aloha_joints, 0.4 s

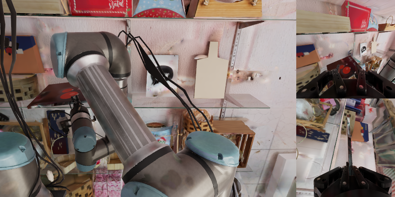R joints 129 -31 113 -268 -108 78, 485 226 69, 93 36 10, -15 13 98, 6. L joints 127 -114 134 -155 -147 221, 347 380 334, 81 -43 -39, -47 -88 -1, 58. Camera -342 -67 418, 93 -5 -38, -4 -100 2
[2.221, -1.997, 2.342, -2.699, -2.558, 3.850, 0.66, 2.247, -0.539, 1.969, -4.673, -1.876, 1.364, 0.07]

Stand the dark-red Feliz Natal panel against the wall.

[2.221, -1.997, 2.342, -2.699, -2.558, 3.850, 0.66, 2.182, -0.605, 2.132, -4.825, -1.765, 1.205, 0.00]
